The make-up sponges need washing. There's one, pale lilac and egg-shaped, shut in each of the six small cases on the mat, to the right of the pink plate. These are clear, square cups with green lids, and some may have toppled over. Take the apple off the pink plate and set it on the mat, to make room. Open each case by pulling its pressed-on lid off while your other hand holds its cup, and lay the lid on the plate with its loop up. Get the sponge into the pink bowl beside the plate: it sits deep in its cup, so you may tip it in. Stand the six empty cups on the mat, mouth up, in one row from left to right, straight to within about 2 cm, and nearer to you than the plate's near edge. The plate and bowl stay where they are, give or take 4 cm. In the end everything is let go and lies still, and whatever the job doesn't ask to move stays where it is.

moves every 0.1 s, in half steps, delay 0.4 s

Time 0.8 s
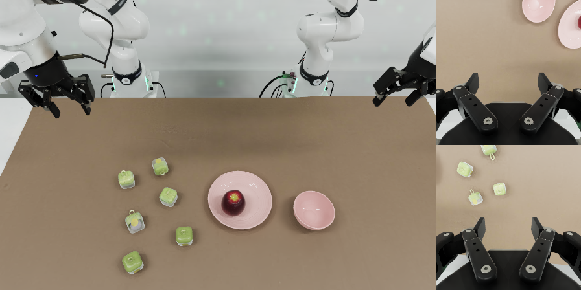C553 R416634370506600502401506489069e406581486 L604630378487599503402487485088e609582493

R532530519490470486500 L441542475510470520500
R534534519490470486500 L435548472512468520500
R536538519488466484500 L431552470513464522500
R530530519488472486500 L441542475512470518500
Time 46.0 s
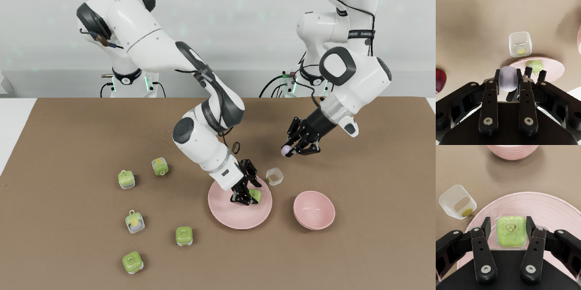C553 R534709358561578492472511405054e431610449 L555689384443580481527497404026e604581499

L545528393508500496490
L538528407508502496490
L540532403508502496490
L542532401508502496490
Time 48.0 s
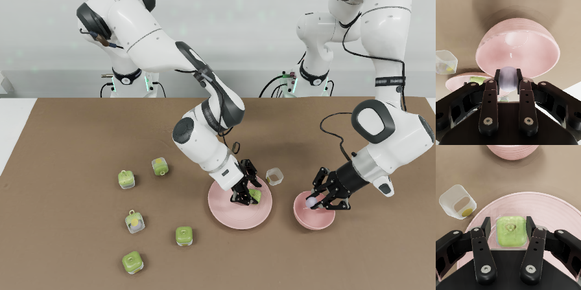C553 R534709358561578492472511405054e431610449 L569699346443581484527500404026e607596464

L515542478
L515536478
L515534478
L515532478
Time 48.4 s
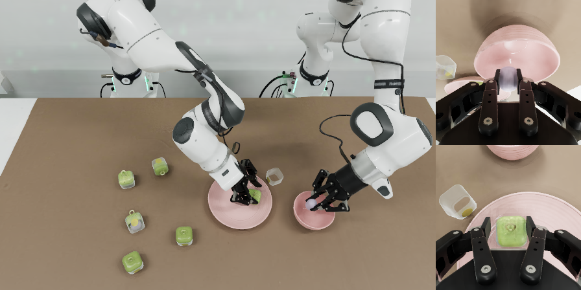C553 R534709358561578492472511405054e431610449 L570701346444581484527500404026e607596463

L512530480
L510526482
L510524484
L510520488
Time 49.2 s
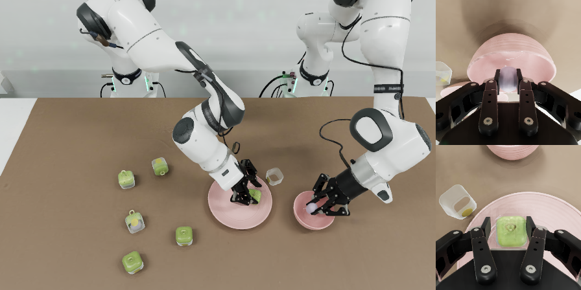C553 R534709358561578492472511405054e431610449 L571705344444581484527500404026e607598461

L502504498
L504504498
L504504500
L502504500
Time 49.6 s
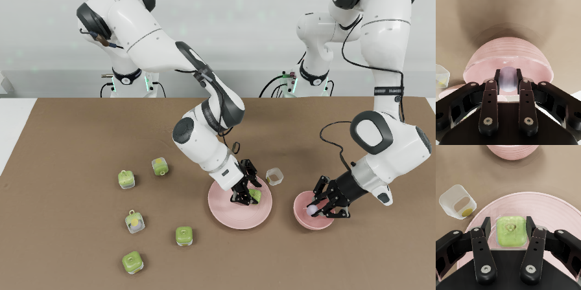C553 R534709358561578492472511405054e431610449 L571706343445582484527500404026e608599460

hold
hold
hold
L500502500502500500523
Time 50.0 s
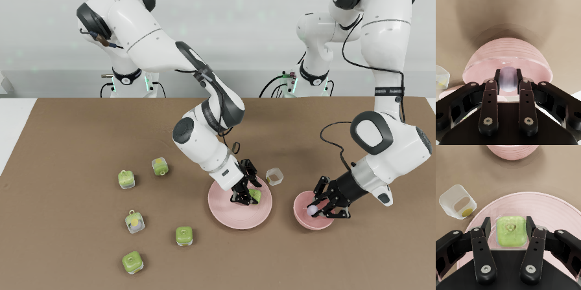C553 R534709358561578492472511405054e431610449 L572706343445582484526499404026e608599460

L500502500502500500523
L500502500502500500523
L500500500502500500513
hold
hold
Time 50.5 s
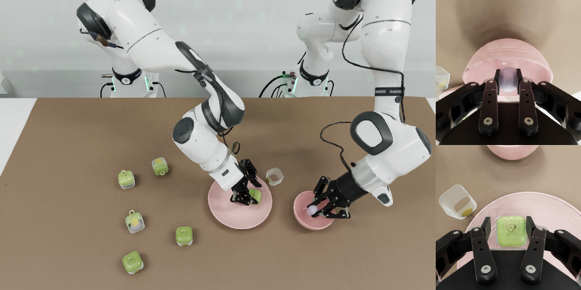C553 R534709358561578492472511405054e431610449 L572706343445582485526499403031e608599460

hold
hold
hold
hold
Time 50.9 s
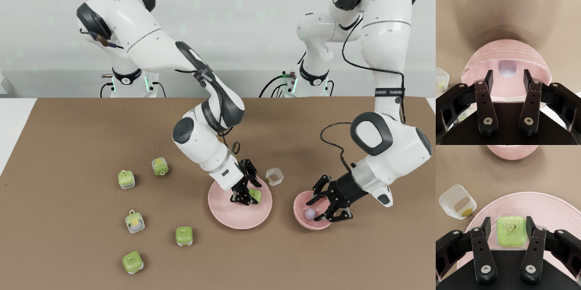C553 R534709358561578492472511405054e431610449 L572706343445582485526499403049e608600459

hold
L500488502
L500478502
L498452506500498502500
L496432510498498504500
L483418532496496512500
L473412551492494518500
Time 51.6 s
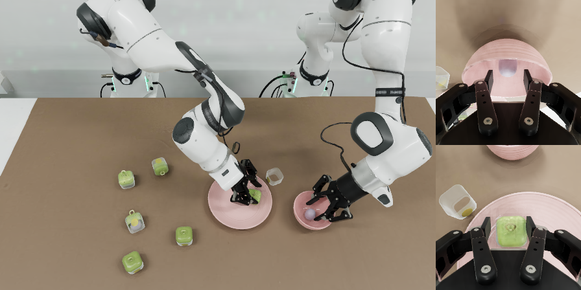C553 R534709358561578492472511405054e431610449 L572706343445582485526500403049e608600459

L458430575489492528524
L450452597485490534524
L458476597485490530523
L462492601485488528509
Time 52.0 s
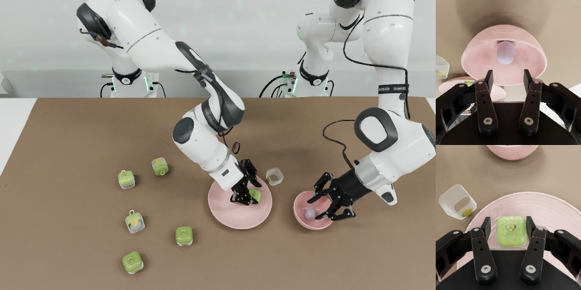C553 R534709358561578492472511405054e431610449 L571699342443581484527500404049e608598461

L462496601483486530500
L466494591483488528500
L468504593483488526500
L472508589485486524500
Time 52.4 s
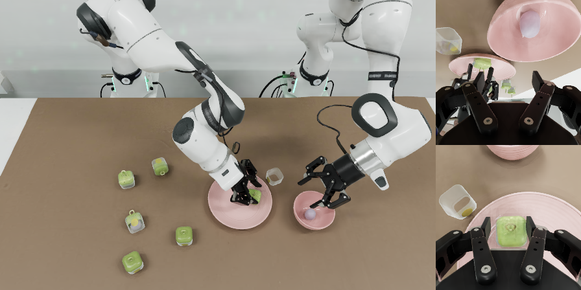C553 R534709358561578492472511405054e431610449 L562693350431570479530501405073e608592469

L474510583485486524500
L486506566488490516500
L493506558490492514500
L497504548490492512500
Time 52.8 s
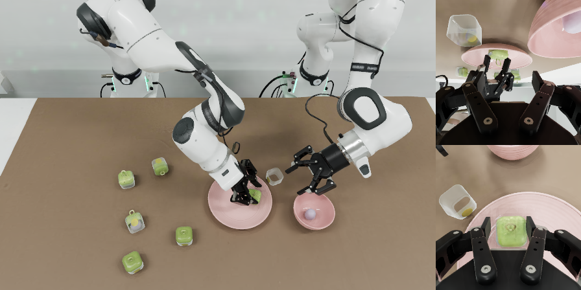C553 R534709358561578492472511405054e431610449 L555694360422557473534501406073e608589475

L497504544490492512500
L499506542490492510500
L501506538492492508500
L503502530492492506500
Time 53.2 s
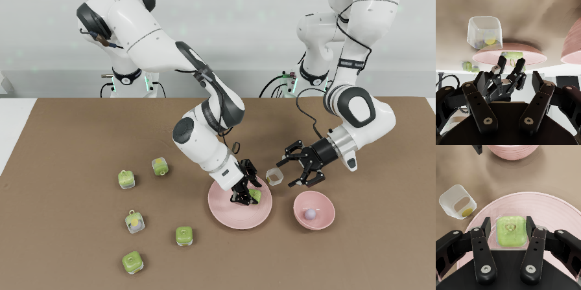C553 R534709358561578492472511405054e431610449 L550697368417547469536502407073e607588477

L505504526492492504500
L505504524492492504500
L505508524494492504500
L505510524494492504500
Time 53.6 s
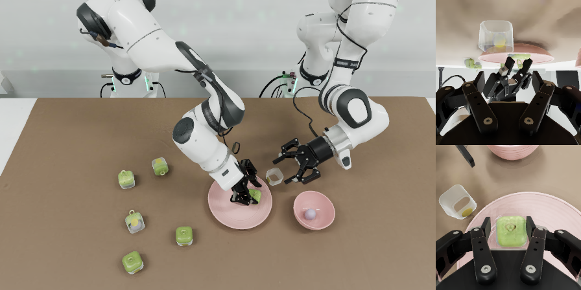C553 R534709358561578492472511405054e431610449 L548699372416543468537502407073e607588477

L508508520494494504500
L510506516494494502500
L510504512494494500500
L510504510494492500500
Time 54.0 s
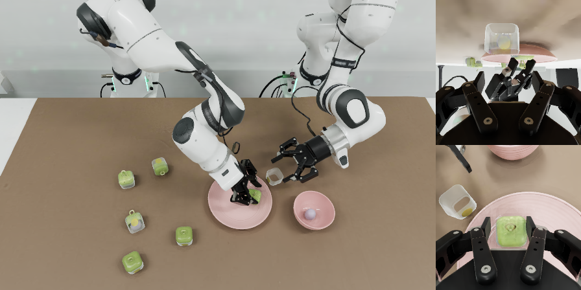C553 R534709358561578492472511405054e431610449 L547700373415541467537502407073e607588477

L510504510494492500500
L510504510494492500500
L510504510494494500500
L510504512494494500500
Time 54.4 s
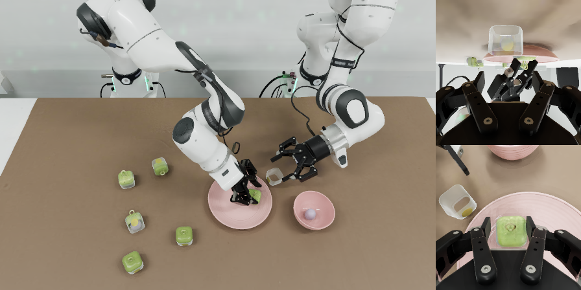C553 R534709358561578492472511405054e431610449 L547700374415540467537502407073e608588477

L510504510496494500500
L510500508496494500500
L508498506496494500500
L508498506496494500500
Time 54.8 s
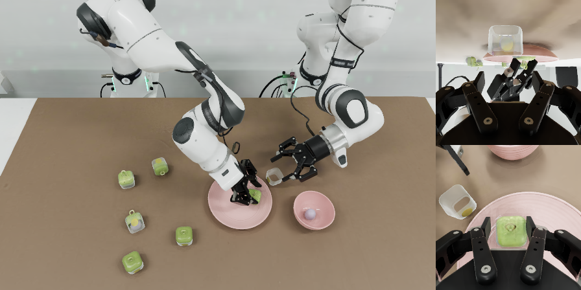C553 R534709358561578492472511405054e431610449 L547700374415539466538502407073e608588477

L508498506496496500500
L508498508496496500500
L508498508496496500500
L508498508496496500500
L508498508496496500500
L508498508496496500500
L508498506
L506496506
L504492504
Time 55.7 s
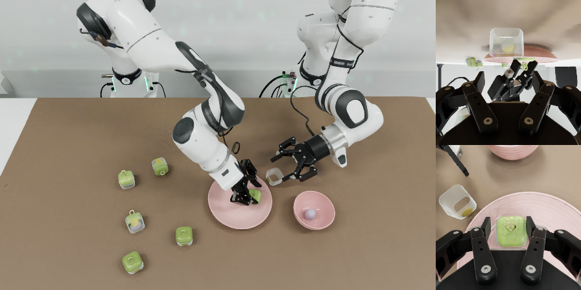C553 R534709358561578492472511405054e431610449 L547701375415539465538502408073e608588477

L502490502
L502490502
L502490502
L502490502
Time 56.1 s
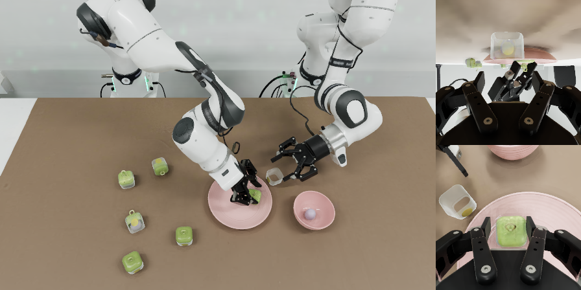C553 R534709358561578492472511405054e431610449 L548702375415539464539501408073e608588477

L502492504
L502494504
L502496504
hold
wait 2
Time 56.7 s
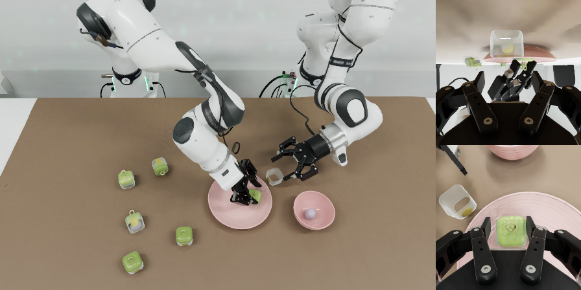C553 R534709358561578492472511405054e431610449 L548701375415539463540500408073e608588478

hold
L500508500
L500514500
L500530498
L500542498
L500544496
L498550492
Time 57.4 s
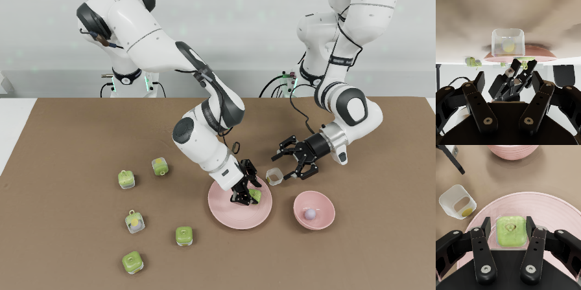C553 R534709358561578492472511405054e431610449 L548701376415539463540500408073e608587478

L498552488
L498550488
L498548486
L496544484
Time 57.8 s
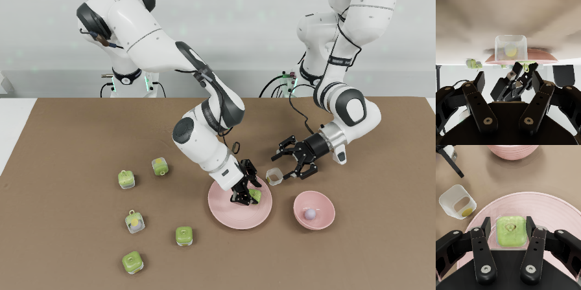C553 R534709358561578492472511405054e431610449 L548703377416539463540499408073e608587478

L496542482
L496542480
L496536480
L497530478
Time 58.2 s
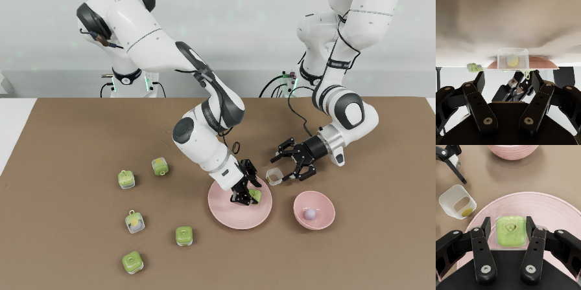C553 R534709358561578492472511405054e431610449 L548707378416539463540500408073e608589475

L495526478
L495522478
L495520478
L495520478
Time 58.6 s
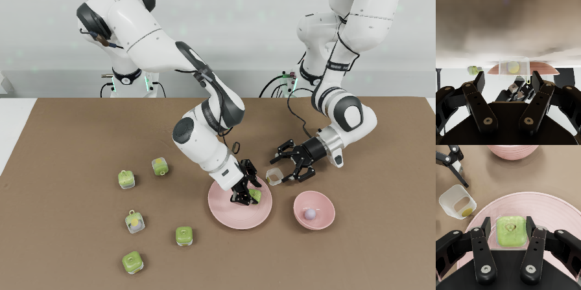C553 R534709358561578492472511405054e431610449 L549710378416539463540500408073e608590473

L495522478
L495522478
L494522480
L494522480
L494522480
L494522480
L494522480
L494522482
L496518486
L496512492
L498504498
hold
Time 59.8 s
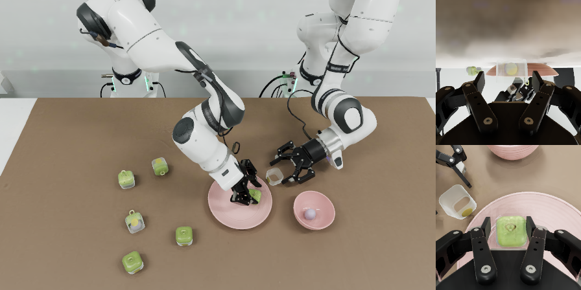C553 R534709358561578492472511405054e431610449 L548711377416539463540500408073e608591472

L500494504
L500494504
L500494506
L500494506
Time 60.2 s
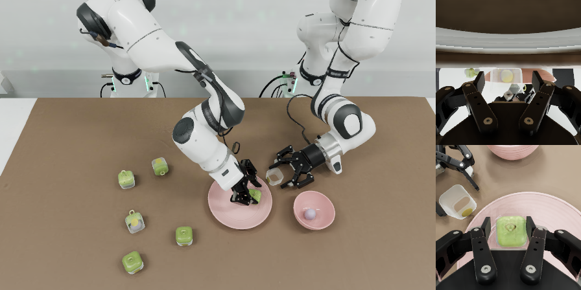C553 R534709358561578492472511405054e431610449 L548713375415538463540500408073e609593468

L500494506
L500494506
L500494506
L500494506
R500488500 L500494504500500498460
R498478500 L500494504500500498460
R486458492500504500500 L502494504500500498460
R472442483500506502500 L502492504500500498466
R453436473502512506500 L504492504500500498476
R435440466504514508500 L504492504500500498476
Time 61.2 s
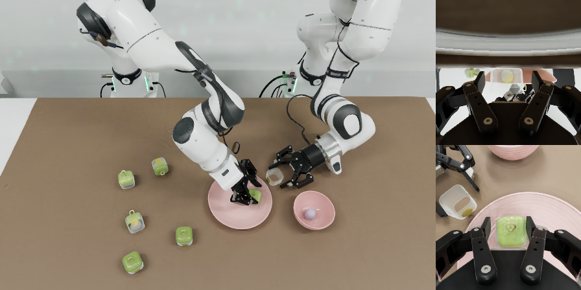C553 R534709358561578492472511405054e431610449 L548713375415538463540500408063e609593468

R433452466504514510500 L504492504500500498476
R425468462502516510500 L502492504
R421480458502518510500 L502492504
R417490456502520510500 L502494504
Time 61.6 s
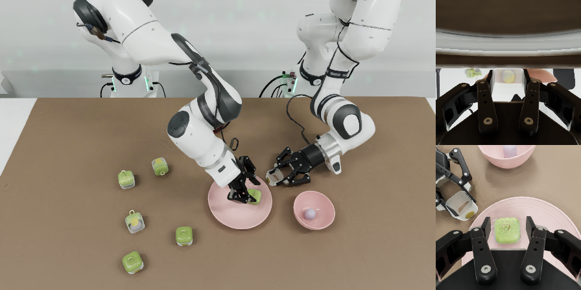C553 R530701355561578490470512405054e429607451 L548713375415538463540500408045e609593468

R415496454504520510514 L502490504
R415498454504522512514 L502484504
R415500452502522512513 L504478504
R443500467500516508500 L504480506
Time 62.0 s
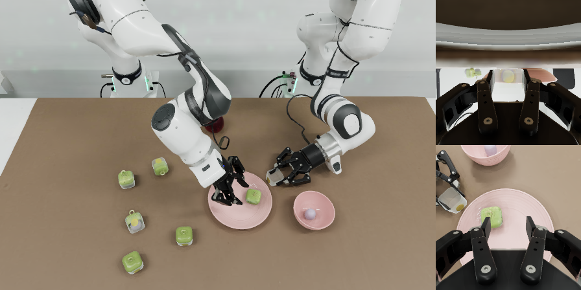C553 R519695349557581486462512408054e426603454 L548713375415538463540500408045e609593468

R443500467500516508500 L500474510
R439502463500516508500 L496468516504502498490
R425502456502520508500 L492462520506504498490
R443500465500514506500 L493470522506504498490
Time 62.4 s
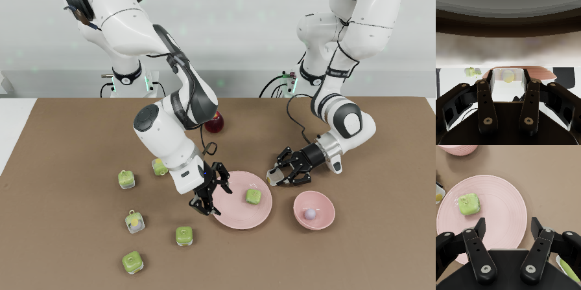C553 R506694342552584482452511413068e424602454 L548712374415538463540499408045e608592469

R441498463500516506500 L487470534506508496490
R439498459500516508500 L481470544506514494490
R429498452500520508500 L473468549508518494490
R449496461500514506500 L477474543506514494490
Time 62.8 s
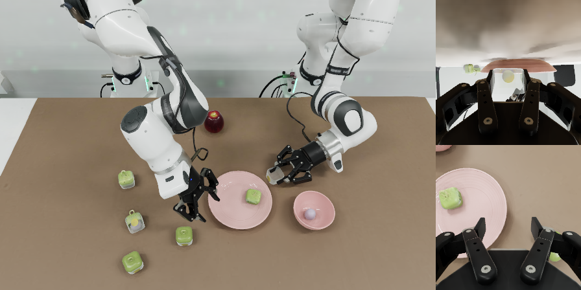C553 R496694336548585478444510417068e423601454 L547708374415537463540498408045e608591471

R447496457498514506500 L469480549506518496490
R445496451498516506500 L459488559506522496490
R433496442498520506500 L448492569508528496490
R451496453498514506500 L461494557506522496490
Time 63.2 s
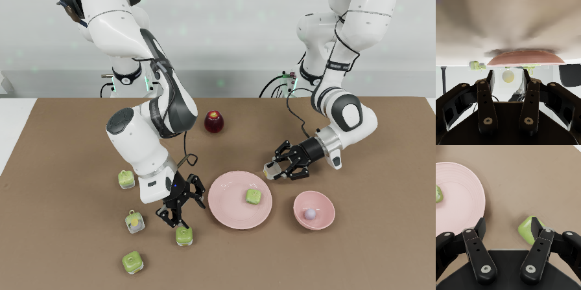C553 R486695331543587475437509423068e421601454 L544704376414538467535498406045e607589474

R449498449498514506500 L459496557506522496490
R447500445498516506500 L455498559506524496490
R438502436496520506500 L444500567506528498490
R455506445496514504500 L459500553506522498490
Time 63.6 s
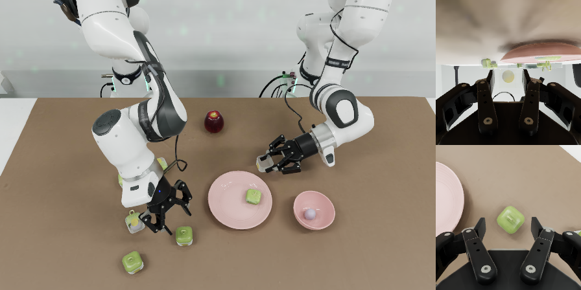C553 R474694326538588471430507429068e420601453 L536702383411539477525498403045e605588476

R451510441496514504500 L457504551506518498490
R450516435496516504500 L455508549506518498490
R446518431496516506500 L449512551506518498490
R458518435496514504500 L457514545504516498490
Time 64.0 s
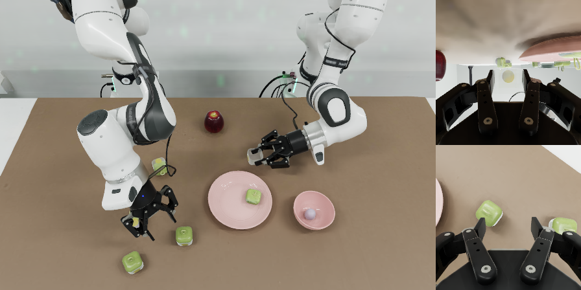C553 R465693322534588468425505434068e419601453 L530701388409539485515498401045e604588477

R465518439494512504500 L463518539504512498490
R473518443494510504500 L471522531504510496490
R477516447494508504500 L475524527504508496490
R481514448494506504500 L477524521504506496490
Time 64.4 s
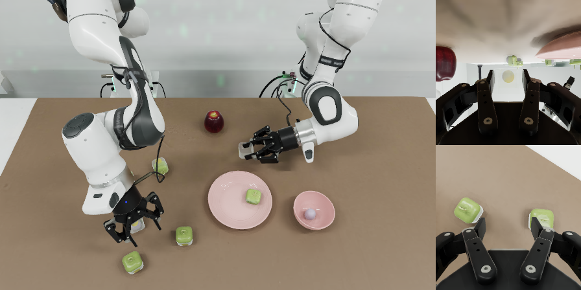C553 R456693317530589465420504440068e417602451 L522701394408538492508498400045e603588477

R487514452494506504500 L482526518504504496490
R491514454494506504500 L484526514
R493514456494504504500 L486526512
R495514458494504504500 L486526510
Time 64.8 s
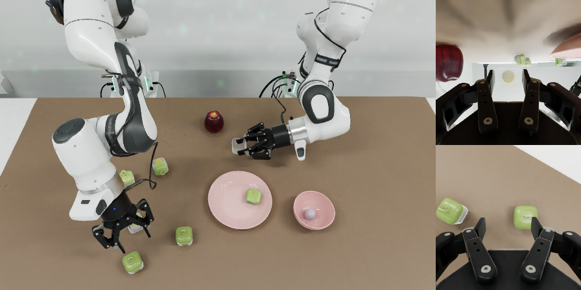C553 R449695313528589464417503444068e417604449 L518701398408538496504499400045e601588477

R495514458494504504500 L486524508
R495514458494504504500 L486524508
R499512460494502502500 L488522504
R503512462494502502500 L492520502
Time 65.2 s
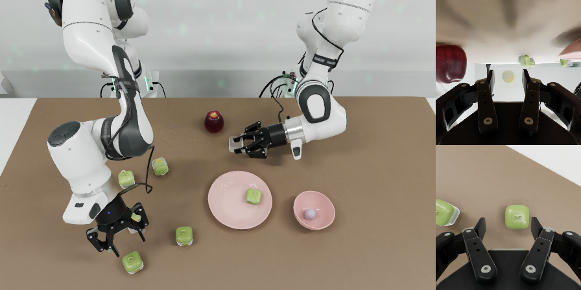C553 R446695311526589463416503446068e416605448 L515701400408538497502499400045e601588477

R507510464494500502500 L494520500
R511510466494500502500 L496518498
R513510468494500502500 L496518498
R513510468494500502500 L496518498
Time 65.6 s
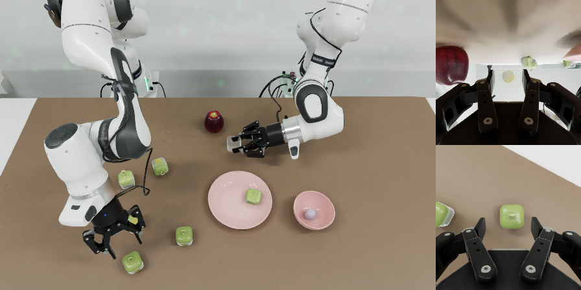C553 R444696310526589463415502448068e416606448 L514702401408539498502499400045e600588477

R513508468494500502500 L496518498
R513508468494500502500 L496518498
R513508468494500502500 L496516500
R513510468494500502500 L498512498
R513510468494500502500 L500504496
